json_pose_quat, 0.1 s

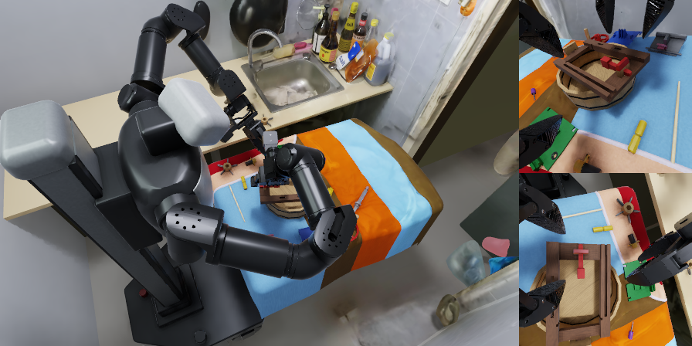R 315 19 155, 11 33 -94, 94 -33 -1, 77. L 389 145 129, 32 -59 -74, -15 74 -65, 92. Camera 32 -555 1146, 23 53 -82, 92 -40 0
{"right": {"position": [0.315, 0.019, 0.155], "rotation": [0.106, -0.803, -0.569, -0.143], "gripper": 0.077}, "left": {"position": [0.389, 0.145, 0.129], "rotation": [0.128, -0.126, 0.925, -0.335], "gripper": 0.092}}

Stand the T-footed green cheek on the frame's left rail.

{"right": {"position": [0.319, 0.016, 0.154], "rotation": [0.101, -0.804, -0.568, -0.146], "gripper": 0.076}, "left": {"position": [0.401, 0.151, 0.132], "rotation": [0.130, -0.221, 0.927, -0.275]}}
